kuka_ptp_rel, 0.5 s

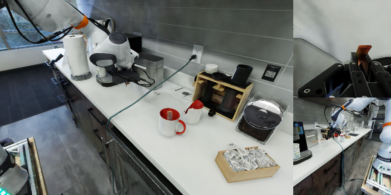R joints -22 13 30 -122 40 154 -85, 644 129 130, 34 43 -84, -83 56 -5, 16. Camera 226 -571 527, 53 65 -54, 78 -63 1

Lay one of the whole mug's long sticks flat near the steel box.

PTP_REL {A1 -0.07, A2 9.96, A3 5.69, A4 1.67, A5 8.63, A6 11.56, A7 -4.92}
GRIP(0.5)
